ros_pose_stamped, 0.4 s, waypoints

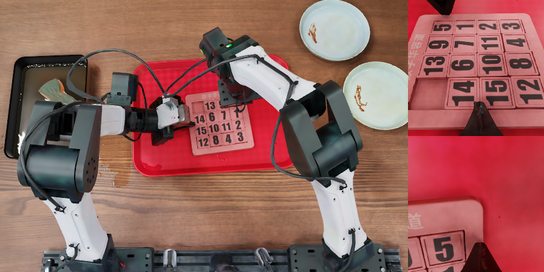R 384 -71 33, 7 -23 -97, 9 -97 23, 0. L 323 67 27, 8 -85 -52, -100 -10 0, 0. Camera 14 28 918, 30 0 -95, -2 -100 -1
right_pose: {position: {x: 0.3840, y: -0.0710, z: 0.0326}, orientation: {x: 0.991, y: 0.050, z: 0.031, w: 0.117}}
right_gripper: {position: 0.0000}
left_pose: {position: {x: 0.3232, y: 0.0672, z: 0.0267}, orientation: {x: 0.645, y: -0.585, z: 0.364, w: 0.331}}
left_gripper: {position: 0.0000}

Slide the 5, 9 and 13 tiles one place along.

right_pose: {position: {x: 0.3798, y: -0.0702, z: 0.0092}, orientation: {x: 0.991, y: 0.061, z: 0.010, w: 0.118}}
left_pose: {position: {x: 0.3193, y: 0.0741, z: 0.0121}, orientation: {x: 0.663, y: -0.585, z: 0.342, w: 0.316}}
